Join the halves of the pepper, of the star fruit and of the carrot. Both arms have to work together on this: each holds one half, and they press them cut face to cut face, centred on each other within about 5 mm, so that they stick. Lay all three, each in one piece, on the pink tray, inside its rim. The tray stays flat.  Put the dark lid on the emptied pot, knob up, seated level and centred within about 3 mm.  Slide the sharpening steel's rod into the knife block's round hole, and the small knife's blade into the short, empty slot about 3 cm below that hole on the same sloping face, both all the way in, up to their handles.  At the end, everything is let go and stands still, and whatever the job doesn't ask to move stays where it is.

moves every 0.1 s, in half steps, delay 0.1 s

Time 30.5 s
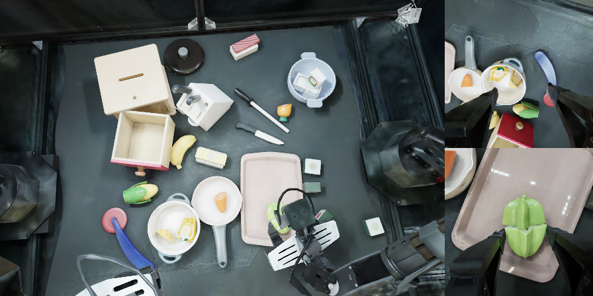C576 R536674250476584549591501542046 L468636220520598500407519469060

L480504494511528493500
L484506494511526495500
L484506494511526495500
L482506494511526495500
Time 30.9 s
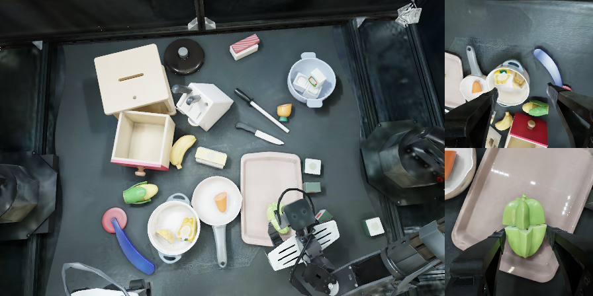C576 R536674250476584549591501542046 L465636219524597501404524486060

L486506497506518497500
L488506499506514499500
L492508501506514499500
L492508501506510499500
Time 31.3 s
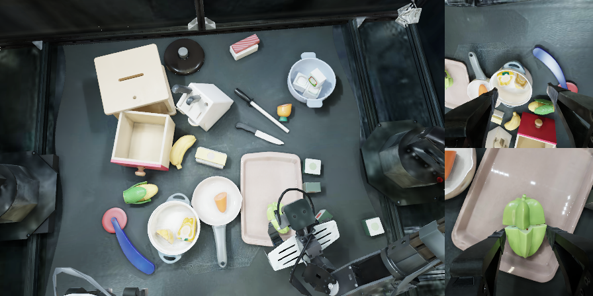C576 R536674250476584549591501542046 L463636218526597501404526496060

L494506499504506498500
L496508502
L498506502
L498508504
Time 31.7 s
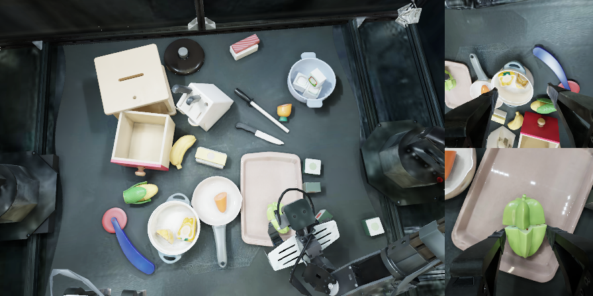C576 R536674250476584549591501542046 L463636218527596502404527498060

L498508504
L498506502
hold
hold
hold
